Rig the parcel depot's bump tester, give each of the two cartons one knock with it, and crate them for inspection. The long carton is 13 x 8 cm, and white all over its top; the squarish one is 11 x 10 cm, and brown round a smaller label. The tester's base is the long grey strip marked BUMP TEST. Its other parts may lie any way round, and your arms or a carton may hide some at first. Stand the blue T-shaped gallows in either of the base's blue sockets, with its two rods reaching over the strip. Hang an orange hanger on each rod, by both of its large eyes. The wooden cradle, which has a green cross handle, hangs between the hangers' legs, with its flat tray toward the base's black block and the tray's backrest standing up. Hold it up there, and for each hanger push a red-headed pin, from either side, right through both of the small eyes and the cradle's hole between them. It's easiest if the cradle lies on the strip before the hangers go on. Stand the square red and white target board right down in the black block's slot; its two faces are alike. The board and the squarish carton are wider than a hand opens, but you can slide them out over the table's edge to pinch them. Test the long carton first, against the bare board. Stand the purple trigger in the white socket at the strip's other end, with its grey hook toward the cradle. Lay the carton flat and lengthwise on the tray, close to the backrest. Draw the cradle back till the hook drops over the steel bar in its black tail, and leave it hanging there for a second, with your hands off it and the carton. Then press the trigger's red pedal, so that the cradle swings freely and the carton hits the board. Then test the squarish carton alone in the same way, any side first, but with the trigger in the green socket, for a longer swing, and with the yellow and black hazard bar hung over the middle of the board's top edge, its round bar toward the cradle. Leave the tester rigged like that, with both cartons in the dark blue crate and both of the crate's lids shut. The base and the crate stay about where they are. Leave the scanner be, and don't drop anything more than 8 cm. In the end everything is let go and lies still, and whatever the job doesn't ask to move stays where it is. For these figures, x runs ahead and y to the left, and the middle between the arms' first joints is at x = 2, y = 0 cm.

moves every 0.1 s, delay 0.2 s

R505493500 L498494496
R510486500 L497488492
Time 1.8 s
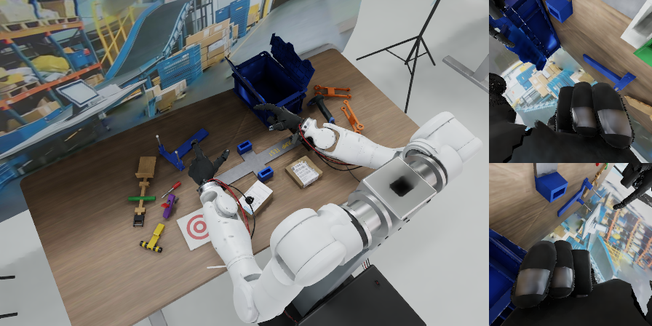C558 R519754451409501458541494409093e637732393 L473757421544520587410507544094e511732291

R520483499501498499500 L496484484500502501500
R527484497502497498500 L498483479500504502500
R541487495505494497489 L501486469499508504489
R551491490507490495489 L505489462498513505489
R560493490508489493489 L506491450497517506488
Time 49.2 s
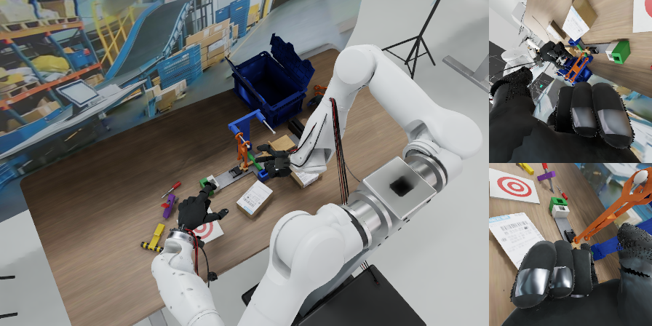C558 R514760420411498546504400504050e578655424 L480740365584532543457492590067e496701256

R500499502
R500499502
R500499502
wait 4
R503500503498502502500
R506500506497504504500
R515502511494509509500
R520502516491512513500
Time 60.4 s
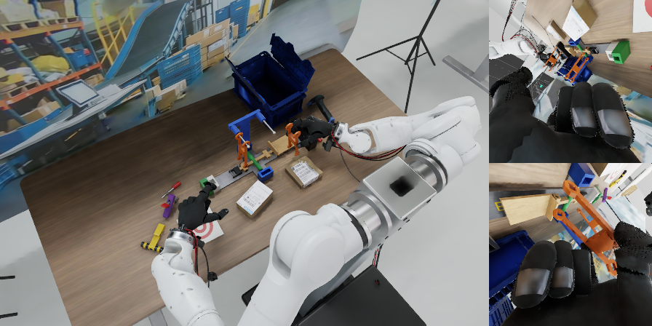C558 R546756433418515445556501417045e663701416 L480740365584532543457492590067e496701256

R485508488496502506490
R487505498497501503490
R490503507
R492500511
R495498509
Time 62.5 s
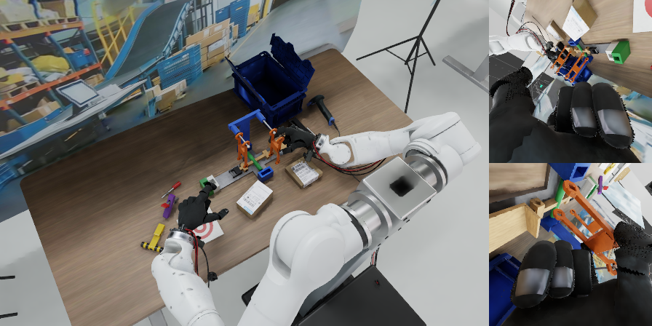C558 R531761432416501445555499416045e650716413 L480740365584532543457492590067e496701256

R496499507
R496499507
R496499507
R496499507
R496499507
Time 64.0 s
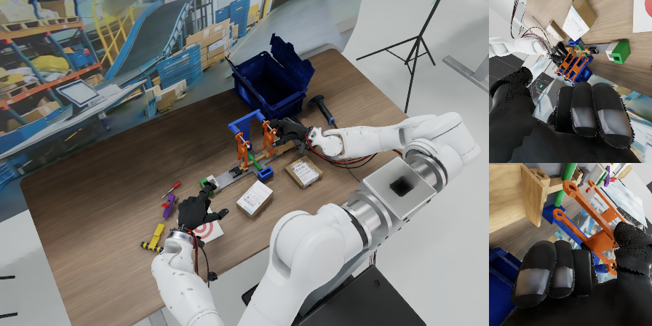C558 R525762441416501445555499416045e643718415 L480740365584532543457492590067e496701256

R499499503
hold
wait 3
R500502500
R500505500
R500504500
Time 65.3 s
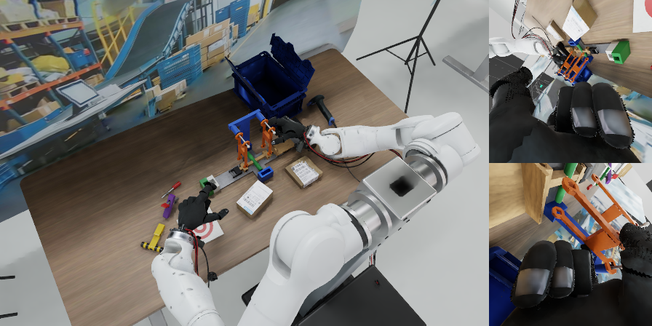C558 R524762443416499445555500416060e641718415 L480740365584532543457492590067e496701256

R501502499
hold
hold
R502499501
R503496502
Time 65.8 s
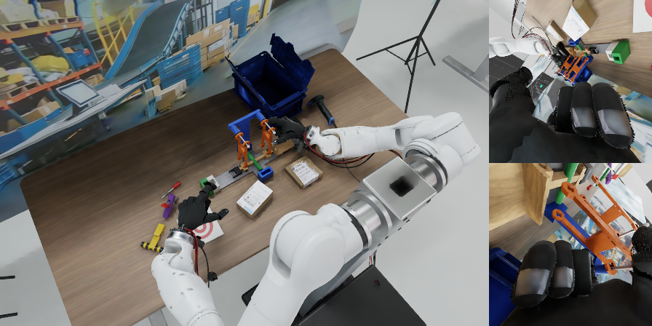C558 R524762443416499445555500416069e641718415 L480740365584532543457492590067e496701256

R510487507
R517479511
R520475514
R519474513
R510484507
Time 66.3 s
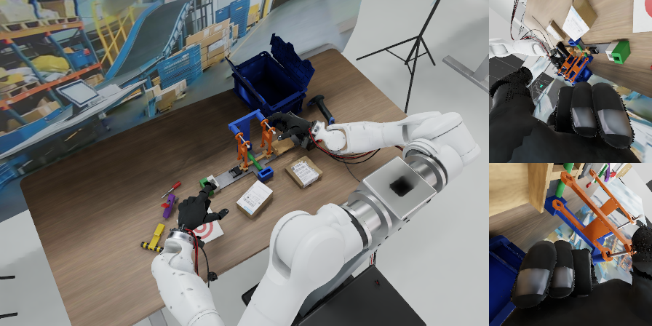C558 R529757446416500445555499416069e646715416 L480740365584532543457492590067e496701256

R502494503
R499498500
R499498500
R499498500
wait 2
R502500501504498499500
R505502501507497499500
R513506505514494497492
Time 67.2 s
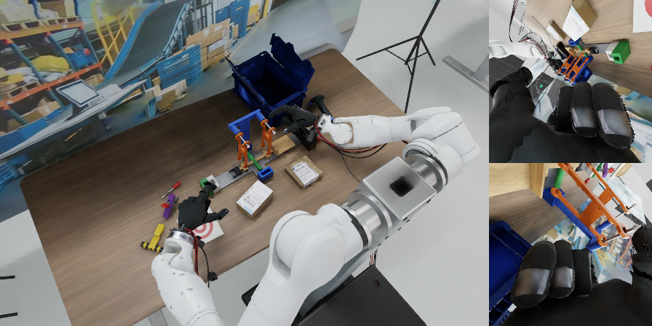C558 R533752448416500445555500416069e651711417 L480740365584532543457492590067e496701256

R519510506520491496492
R522510510523490495489
R523511510524489495493
R524510511524489495491
R524510510525490495494
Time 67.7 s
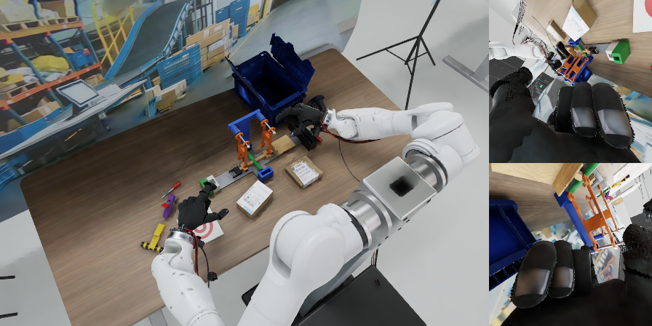C558 R541755449427525436569522431057e651708420 L480740365584532543457492590067e496701256

R523509509525490496492
R522510509524489495494
R523510509524489495493
R523508509525489496500
R523509509525489495495
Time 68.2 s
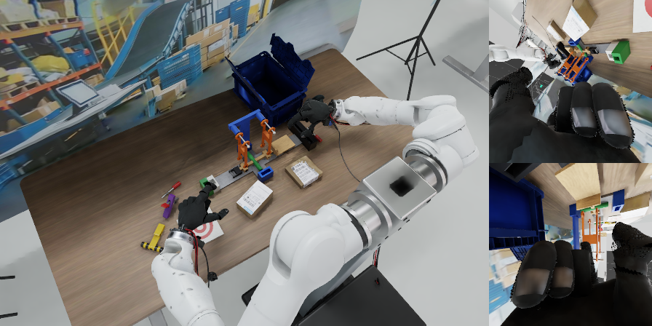C558 R551761452443557440582540460042e652704423 L480740365584532543457492590067e496701256

R522509509524489495500
R522509508524489496500
R522509507525489496500
R522508505525488495500
R522507505524488495500
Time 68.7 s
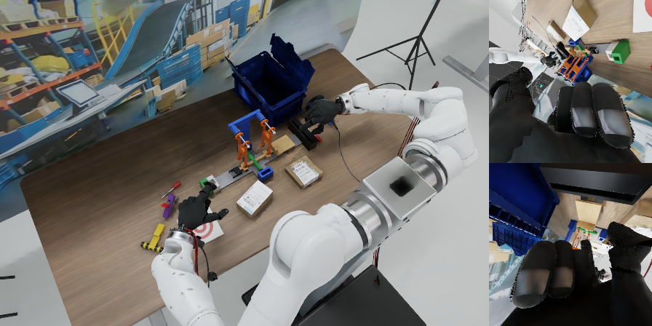C558 R564767456461586467591542503033e655697425 L480740365584532543457492590067e496701256

R522508505524488496500
R522509504524488496500
R522508504524488496500
R522508504524488496500
R519508503521490496500e514493492
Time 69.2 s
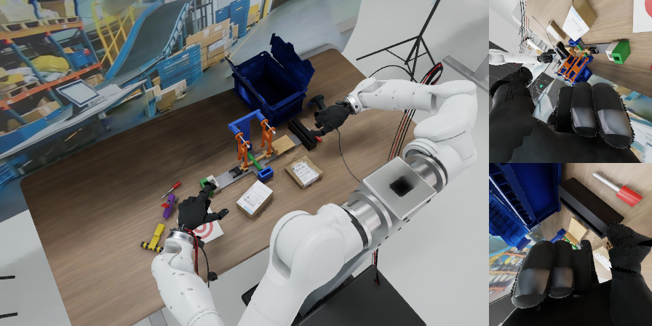C558 R575771459472596499590526536033e660691425 L480740365584532543457492590067e496701256

R517508502519491496500
R511509501513494498500
R507511500508496498500
R502514500504497499500
R498515499
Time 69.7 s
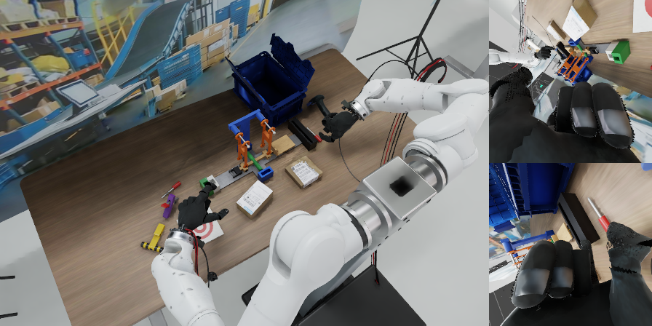C558 R584776462476592532582501557033e666687422 L480740365584532543457492590067e496701256

R500510499
R502505499
R502502500
R502502499
R501501499
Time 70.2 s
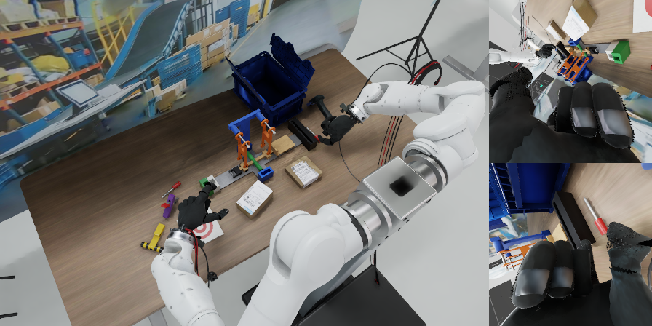C558 R584780462476591533581500559033e664689422 L480740365584532543457492590067e496701256

R501501499
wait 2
R496518503
R491534507499499499500
R493529504
R500500500
R500500500
R500501504
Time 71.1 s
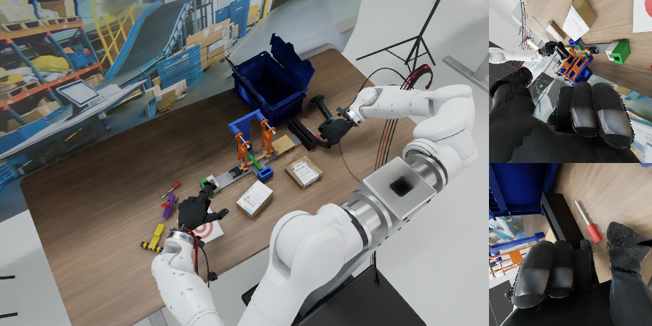C558 R583788463477592532580500559033e659695424 L480740365584532543457492590067e496701256

R498503502
hold
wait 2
R499502501
R498505502
R498506501
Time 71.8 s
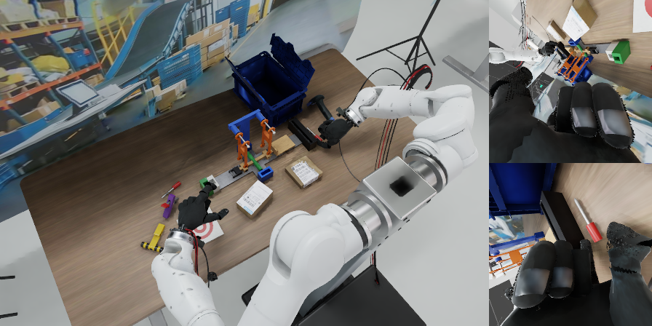C558 R583788464476592532580500559032e659695424 L480740365584532543457492590067e496701256

R498507501501500500500
R499504501
R500502499
hold
hold
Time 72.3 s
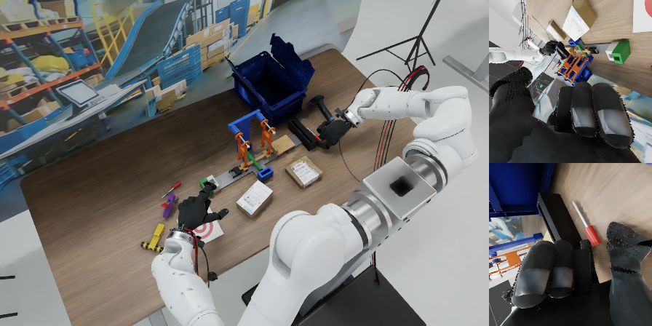C558 R582790464476591533580499559032e657697424 L480740365584532543457492590068e496701256

R499503499499499500489
R499506498499499500489
R499506498500500500490
R499505499500500500494
R499504499500500500494
R499503499
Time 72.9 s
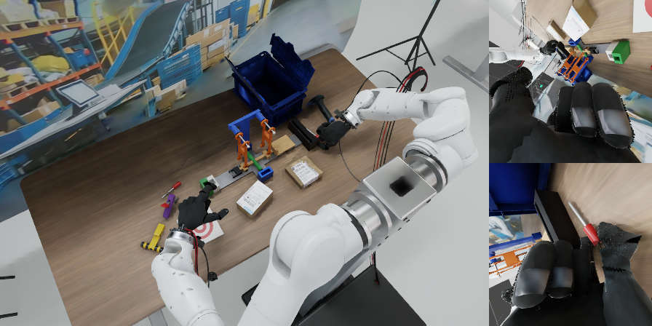C558 R582792464476591532580500560015e656698424 L480740365584532543457492590068e496701256

R500503499500500500492
R500502499500500500492
R500502499499500499493
R501502498
R501502499
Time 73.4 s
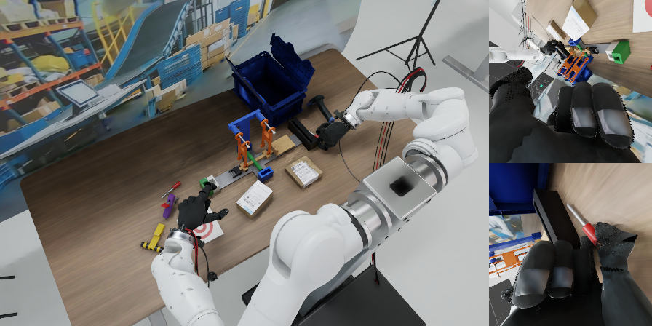C558 R581793464475591533580500560012e656698424 L480740365584532543457492590068e496701256

R501502499
R501502499
R501492499
R502482500
R502475502
R500473503
R500473503
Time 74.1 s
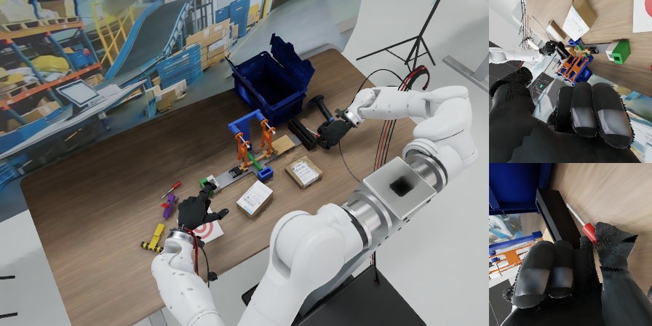C558 R582790463477592531580500560012e658696424 L480740365584532543457492590068e496701256

R500473503
R499483502
R498494501
hold
hold
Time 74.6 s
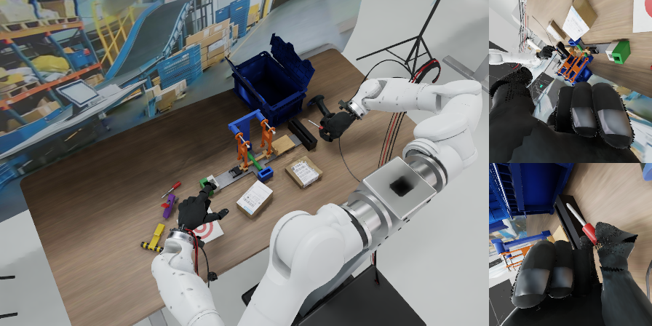C558 R583779464477592532580500560012e663690423 L480740365584532543457492590068e496701256

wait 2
R494497495501502501493 L501503506499499502500
R490495489501504501493 L501507511498499503500
R480491474501508502493 L503513524496498506495
R470488464502511502493 L504521535494497509495
R462485450502511503493 L507525546493497511493
R459484446502512503493 L508529552491496513495
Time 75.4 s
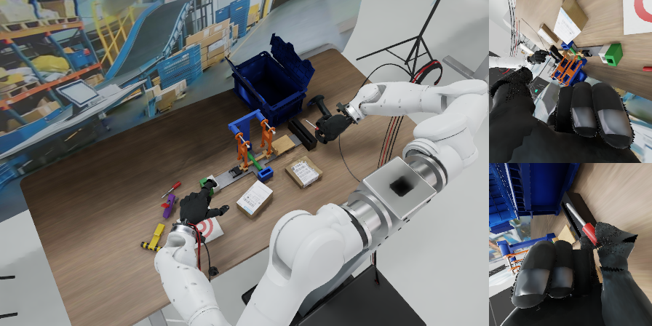C558 R578776461478591536585499553012e666688422 L480745370581540543455494589067e496703258

R458485443501511503493 L509528555491496513500
R456486443501510503493 L510527556492496513500
R456488443500509503493 L509527555492497513500
R457489442500508503493e479540495 L509527553492497512500
R458490444500508502493e473547491 L507522546493497510500
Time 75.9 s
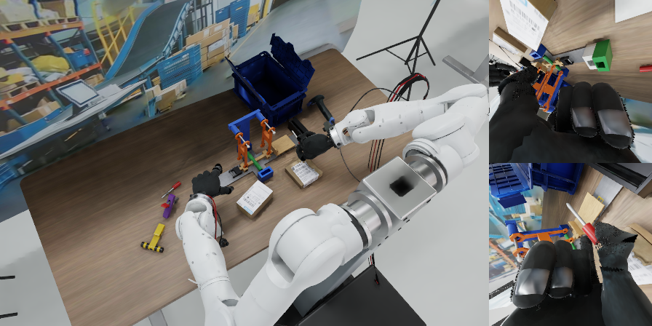C558 R555768435485587547596501529012e665692420 L483763397562568538449498586059e496718275

R458489446500508503493 L508518539494498508500
R465490455500507503493 L506517527496498505500
R472494461499505501493 L507517519498499503500
R482497475500503500493 L505516510
R488498484500502501493 L505513506
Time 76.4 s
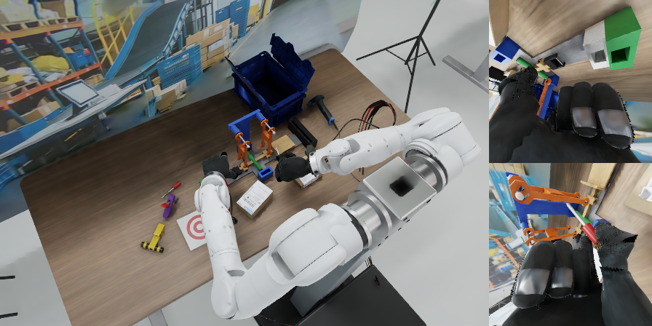C558 R536763411489586550599504514012e651712416 L485775415548581532445500583059e497726293

R496501494 L502507503
R500501497 L502502501
R501501500
hold
hold
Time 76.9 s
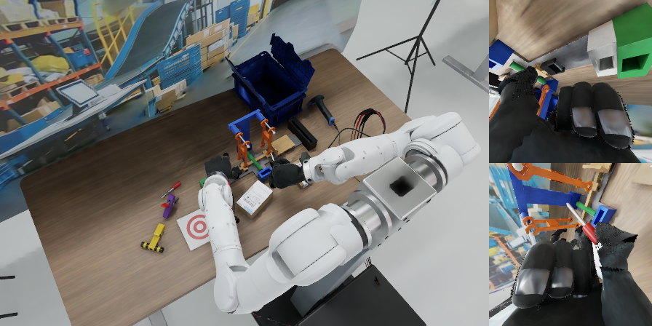C558 R531762405490586550599505511012e645718413 L487779417547582532444500583059e499728296

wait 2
L505513504
L509525507
L510527505
L506519503
L502509502500500499460
L500503500500500499460
L499501500500500500488
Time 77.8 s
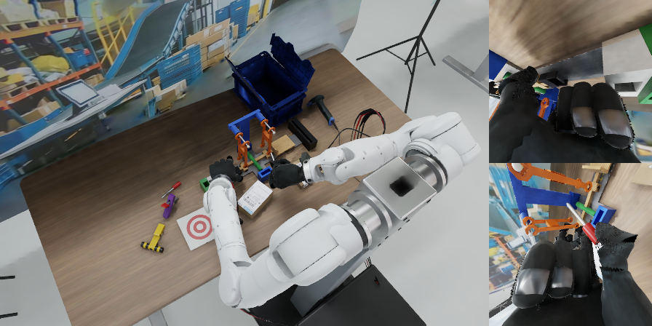C558 R531762405490586550599505511012e645718413 L490788419548582532444499583046e501730300

L499501500500500500491
L499501500500500500491
L499501499500500500491
hold
hold
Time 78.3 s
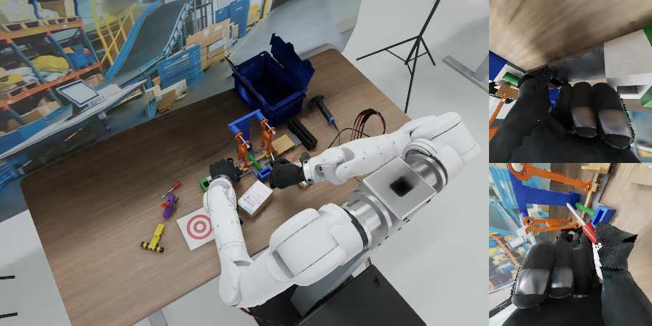C558 R531762405490586550599505511012e645718413 L490789419548582532445499583031e502730300

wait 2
L499495500499500502490
L498490501497501503490
L498486502497501504490
L497484504498501505490
L499488503500501503490
L500493503
L500497501
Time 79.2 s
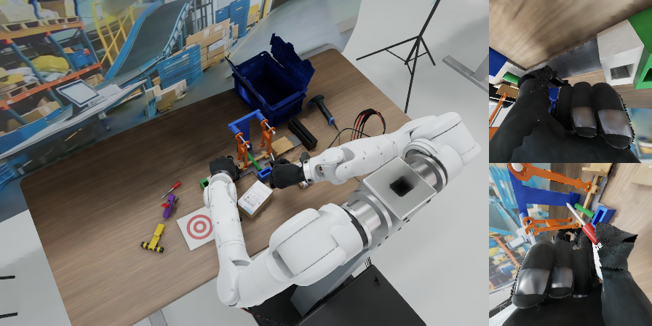C558 R531762405490586550599505511012e645718413 L489785419544585528445501584031e500729300

L500498501
L500498501
L500498501
L500498501
hold
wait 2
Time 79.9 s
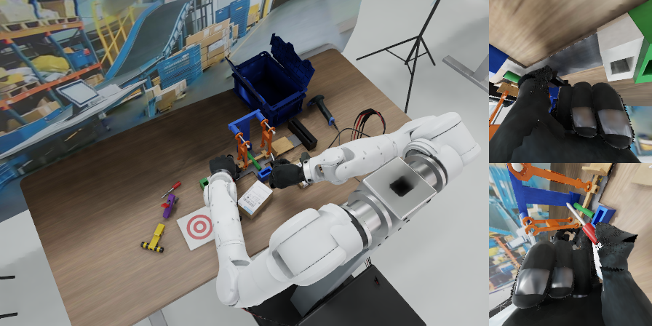C558 R531762405490586550599505511012e645718413 L489784420543586528446500584031e500729300

L499497501499501499490
L499495503
L498493503
L499493501498500501490
L500493501498500502490
L500492501498500503490
L501491500497500504490
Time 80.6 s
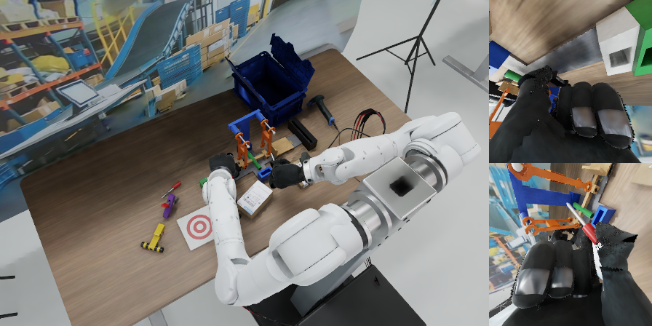C558 R531762405490586550599505511012e645718413 L489781420543586526446502584031e499728301

L501489501497500505490
L501489501497500505490
L501489501497501505490
L501493501498501503490
L501497501
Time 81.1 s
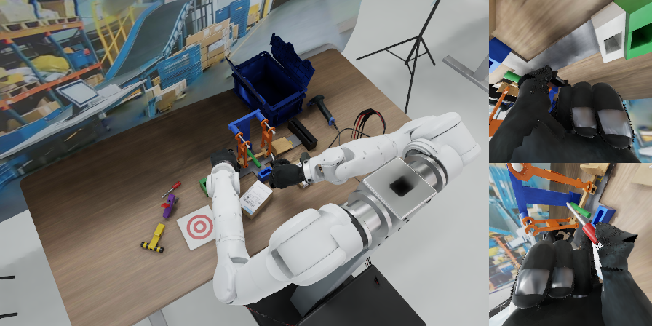C558 R531762405490586550599505511012e645718413 L489777420536591521446502584031e498728301

hold
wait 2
R496504499499497501493
R492508498497495502493
R483516498494491503493
R475522497492487504493
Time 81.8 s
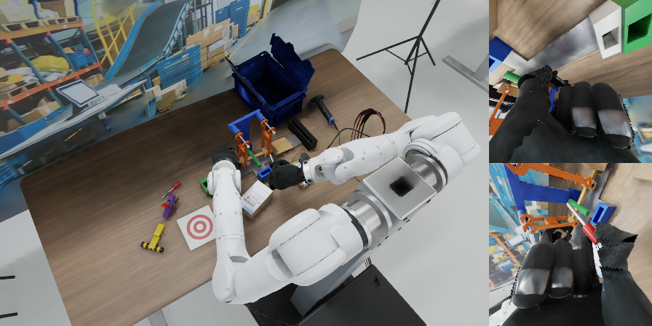C558 R530764404487586549599506514012e644718414 L489775421535592520446502584031e497727302

R473524499492487505493
R474523499492487505493
R481520502494491503493
R486517505497495502493
R491513504499497501493
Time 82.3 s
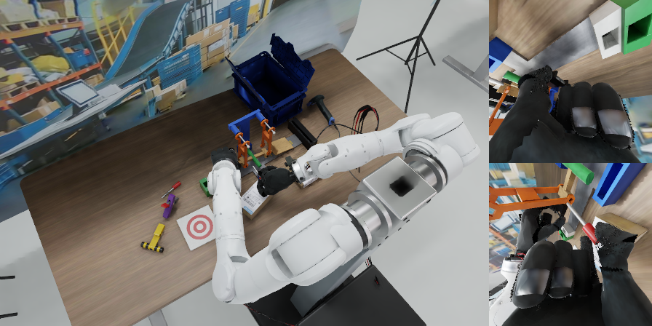C558 R519774401472591532593517534012e639718416 L489775421535592520446502584031e497727302

R495511505
R497505503
hold
R498498500
R499498500
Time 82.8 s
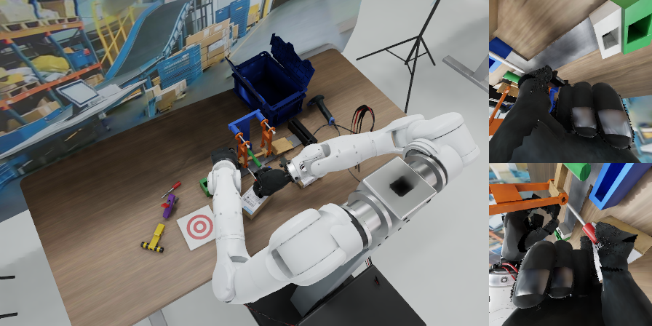C558 R516781403470591528591519538012e635719416 L489775421535592520446502584031e497727302

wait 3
R498499502498500499493
R497498504497501498493
R496498507
R496499508
R496500507
R496500506
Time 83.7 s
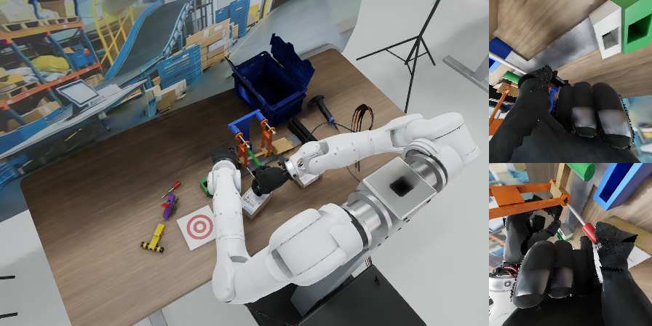C558 R514780404471592526591519537012e634719416 L489775421535592520446502584031e497727302

R496500506
R496500507
R496500508
R497500506
R497500506
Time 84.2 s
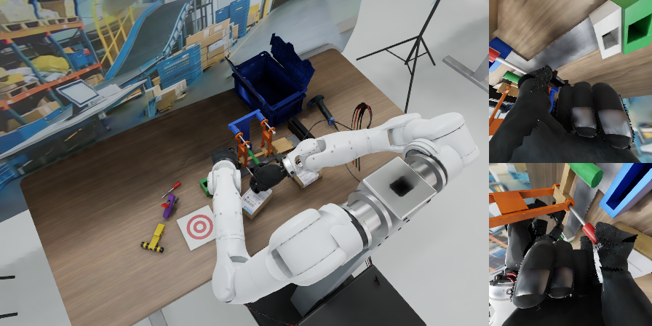C558 R512780407471592526591519537012e632719417 L489775421535592520446502584031e497727302

R496500506
R495499508
R496500506
R496500506
R496500506
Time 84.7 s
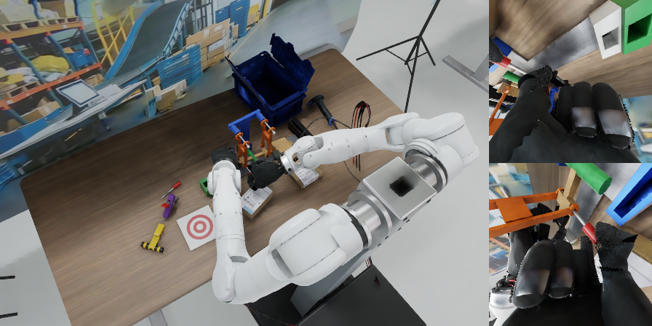C558 R510780410471592526591519537012e630719418 L489775421535592520446502584031e497727302

R496499508
R497500507
R497500506
R496500506
R495499507
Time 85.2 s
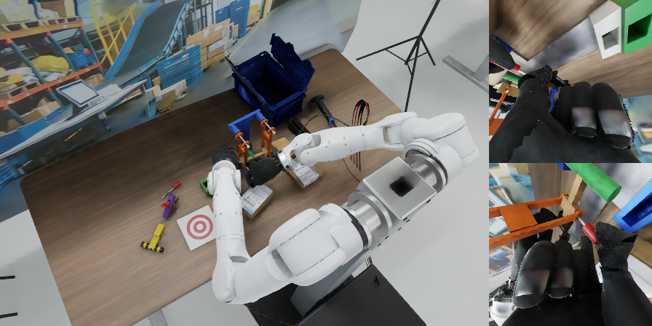C558 R509780413471592526591519537012e629718418 L489775421535592520446502584031e497727302

R496500507
R497500506
R496500507
R496500507
R497499506
